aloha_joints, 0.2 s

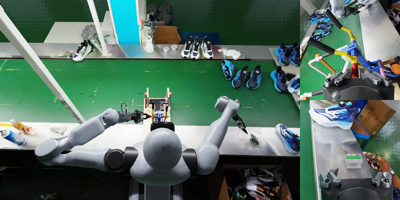R joints 36 60 -152 55 -150 13 70, 343 -695 83, -56 -66 -50, -81 30 50, 80. L joints 142 3 -103 -135 -38 11 30, 353 69 268, 32 -75 -58, -88 -1 -47, 16. Camera -192 33 1330, 54 2 -84, 3 -100 -1
[2.481, 0.046, -1.803, -2.358, -0.667, 0.196, 0.530, 0.18, 0.627, 1.045, -2.648, 0.969, -2.611, 0.222, 1.222, 0.89]

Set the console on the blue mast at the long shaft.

[2.481, 0.046, -1.803, -2.358, -0.667, 0.196, 0.530, 0.00, 0.603, 1.047, -2.656, 0.951, -2.618, 0.224, 1.228, 0.89]
